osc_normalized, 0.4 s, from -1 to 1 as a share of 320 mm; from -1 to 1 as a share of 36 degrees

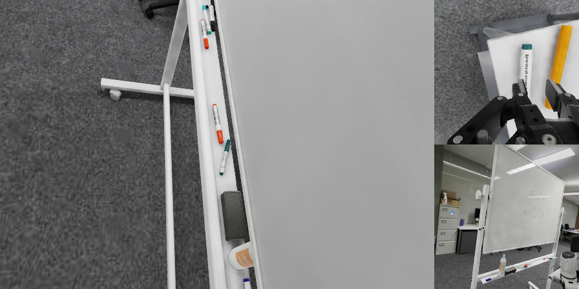R 92 253 59, -5 -27 -96, -17 -95 27, 30. Camera 838 514 708, -32 -45 -84, -95 10 31

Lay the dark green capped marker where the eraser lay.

[-0.008, 0.015, 0.001, 0.019, -0.014, 0.011, 0.35]
